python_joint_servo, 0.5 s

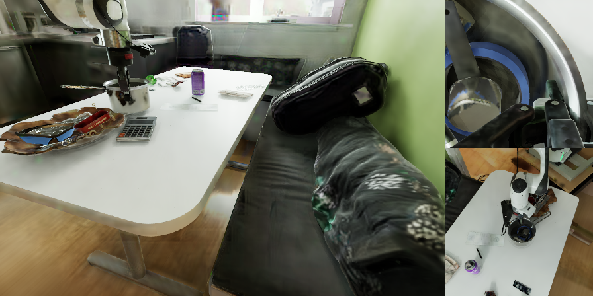R joints 2 44 23 -95 -22 136 -114, 628 260 75, 0 1 -100, -52 -85 -1, 8. Camera 266 -512 321, 66 56 -50, 66 -75 3
arm.servo_j([0.038, 0.767, 0.408, -1.649, -0.379, 2.369, -1.987])
arm.gripper.move(0.008)

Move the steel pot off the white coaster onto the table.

arm.servo_j([0.034, 0.741, 0.410, -1.664, -0.370, 2.350, -1.990])
arm.gripper.move(0.000)
